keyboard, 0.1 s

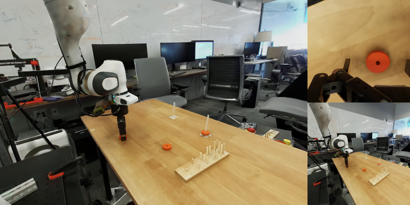R -165 360 637, 0 100 0, -25 0 97, 84. Camera 371, -2 30 95, 100 6 0

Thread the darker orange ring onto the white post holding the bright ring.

-
